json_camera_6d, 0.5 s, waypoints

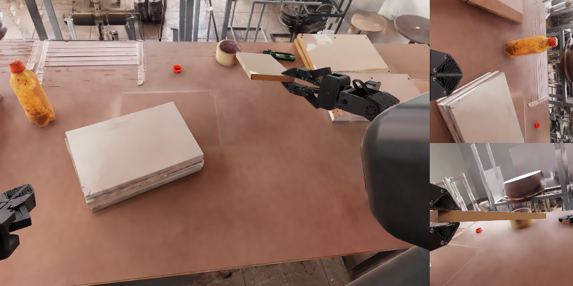R 196 -177 833, -68 -38 63, -8 89 45, 16. L -342 91 558, -13 -27 95, 99 0 13, 0. Camera 728, 11 -59 -80
{"right": {"position": [0.196, -0.177, 0.833], "rotation": [0.731, -0.251, 0.634, -0.083, 0.890, 0.448], "gripper": 0.016}, "left": {"position": [-0.342, 0.091, 0.558], "rotation": [0.039, -0.962, -0.269, 0.991, 0.003, 0.134], "gripper": 0.000}}

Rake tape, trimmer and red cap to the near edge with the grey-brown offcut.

{"right": {"position": [0.257, -0.233, 0.857], "rotation": [0.744, -0.195, 0.639, -0.096, 0.915, 0.392], "gripper": 0.000}, "left": {"position": [-0.342, 0.091, 0.558], "rotation": [0.039, -0.962, -0.269, 0.991, 0.003, 0.135], "gripper": 0.000}}
